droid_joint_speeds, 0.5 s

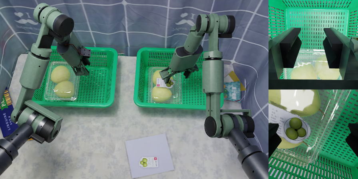R joints 158 -98 -61 -52 -13 116 -16, 578 -184 95, -5 11 -99, 34 -93 -12, 74. L joints 18 105 -93 -62 -14 121 54, 579 158 163, 4 -22 -98, -100 0 -4, 28. Camera 17 -39 1180, 42 1 -91, 3 -100 0

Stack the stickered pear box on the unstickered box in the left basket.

[-0.06, 0.01, 0.00, 0.08, 0.02, -0.13, 0.00, 0.01, 0.00, 0.00, 0.00, 0.00, 0.00, 0.00, 0.00, 0.61]
